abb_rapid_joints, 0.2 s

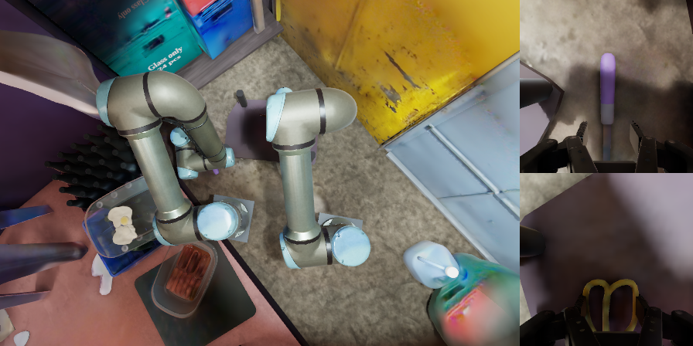R joints 106 -30 107 -168 -90 -64, 495 75 49, 0 0 -100, -99 16 0, 60. L joints 108 -36 143 -197 -91 -16, 273 431 90, 0 -1 -100, -57 82 -1, 55. Camera 86 10 1391, 10 10 -99, 17 -98 -9
T_ROB_R: MoveAbsJ [106.1,-30.4,107.3,-167.5,-90.3,-64.4], vmax, fine, tool0;
T_ROB_R: g_MoveTo 60.3;
T_ROB_L: MoveAbsJ [107.9,-36.0,142.6,-197.3,-90.7,-15.9], vmax, fine, tool0;
T_ROB_L: g_MoveTo 55.1;

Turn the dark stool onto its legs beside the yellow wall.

T_ROB_R: MoveAbsJ [106.1,-32.6,108.2,-166.3,-90.3,-64.4], vmax, fine, tool0;
T_ROB_R: g_MoveTo 52.0;
T_ROB_L: MoveAbsJ [107.9,-39.7,143.8,-194.9,-90.7,-15.9], vmax, fine, tool0;
T_ROB_L: g_MoveTo 54.8;
